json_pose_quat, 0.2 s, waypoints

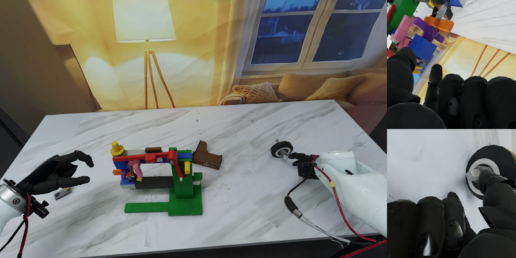R 549 -392 52, 84 44 -32, -2 61 79, 38, tips 8 -120 206, 23 -156 204, -1 -111 118, 8 -116 107, 22 -114 97. L 419 282 220, 5 -96 -27, 100 3 6, 30, tips -15 137 198, -5 164 191, -10 125 107, -2 127 93, 8 125 80. Camera 77 -4 704, 72 -1 -70, -4 -100 -2
{"right": {"position": [0.549, -0.392, 0.052], "rotation": [0.434, 0.204, 0.786, 0.391], "gripper": 0.038, "thumb": [0.008, -0.120, 0.206], "index": [0.023, -0.156, 0.204], "middle": [-0.001, -0.111, 0.118], "ring": [0.008, -0.116, 0.107], "little": [0.022, -0.114, 0.097]}, "left": {"position": [0.419, 0.282, 0.220], "rotation": [0.451, 0.567, 0.558, -0.404], "gripper": 0.030, "thumb": [-0.015, 0.137, 0.198], "index": [-0.005, 0.164, 0.191], "middle": [-0.010, 0.125, 0.107], "ring": [-0.002, 0.127, 0.093], "little": [0.008, 0.125, 0.080]}}

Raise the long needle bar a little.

{"right": {"position": [0.564, -0.382, 0.048], "rotation": [0.437, 0.210, 0.784, 0.387], "gripper": 0.040}, "left": {"position": [0.427, 0.270, 0.243], "rotation": [0.443, 0.554, 0.569, -0.416], "gripper": 0.032, "index": [-0.004, 0.164, 0.191]}}
